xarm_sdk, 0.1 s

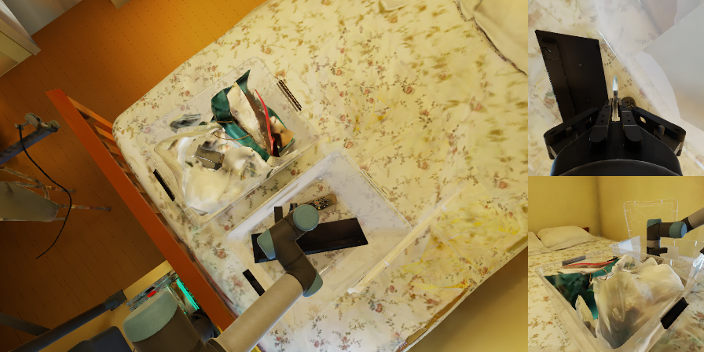R 554 134 109, -8 0 -100, 56 83 -5, 9. Camera 474 206 1301, 8 11 -99, 81 -58 0
arm.set_servo_cartesian([553.7, 134.0, 109.1, -177.1, -3.9, 145.8])
arm.set_gripper_position(94)

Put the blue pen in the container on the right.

arm.set_servo_cartesian([554.5, 133.3, 65.8, -176.8, -4.2, 145.8])
arm.set_gripper_position(3)
